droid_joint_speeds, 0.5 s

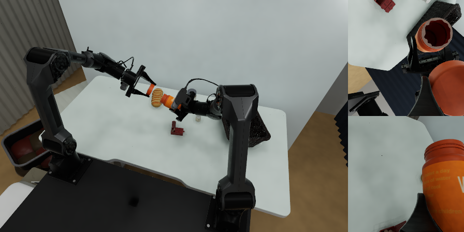R joints 19 121 -59 -67 -45 5, 392 8 181, 37 81 -46, 89 -18 41, 54. L joints -3 101 -62 -67 62 -21, 357 112 270, 19 -81 -56, 76 -24 61, 52. Camera -296 -210 846, 67 22 -72, 31 -95 1

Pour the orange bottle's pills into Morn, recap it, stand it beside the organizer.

[-0.02, -0.03, 0.01, -0.06, -0.19, -0.01, 0.86, -0.02, 0.01, 0.00, -0.02, -0.02, 0.01, 0.57]
